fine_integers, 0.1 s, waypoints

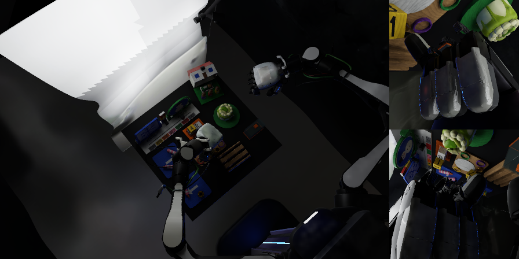R 407 -290 161, -43 44 -79, -71 -70 0, 23, tips 40 96 67, 43 47 72, 23 74 5, 38 72 -9, 49 71 -26. L 397 5 58, -57 0 -82, 22 -96 -16, 36, tips 33 -103 75, 34 -41 77, 17 -76 7, 31 -76 -4, 42 -79 -24. Camera 215 248 1392, 21 -19 -96, -68 -74 0
40674,-28995,16109,-25413,10628,8780,2287,4049,9576,6681,4307,4697,7208,2307,7433,454,3807,7180,-950,4939,7053,-2602,39696,549,5797,-28924,-4016,9064,3632,3335,-10342,7500,3417,-4075,7690,1715,-7638,739,3101,-7560,-374,4223,-7946,-2422

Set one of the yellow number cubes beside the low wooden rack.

40651,-28946,16107,-25424,10605,8782,2842,4051,9526,6670,4306,4761,7187,2307,7433,454,3807,7180,-950,4939,7053,-2602,39718,389,4830,-28921,-3989,9087,4116,3340,-10311,7494,3425,-4188,7658,1714,-7638,738,3101,-7560,-374,4222,-7946,-2423
